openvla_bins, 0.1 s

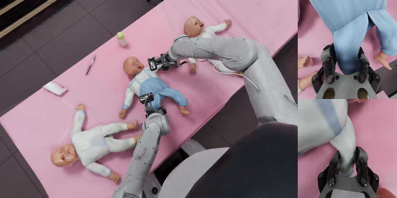R 65 -204 983, -42 19 89, -27 -96 8, 42. L 41 61 880, 4 -23 97, 94 -33 -11, 63. Camera 924, 0 -25 -97

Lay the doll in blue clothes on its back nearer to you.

128 125 126 130 128 129 0 129 126 126 129 128 129 48
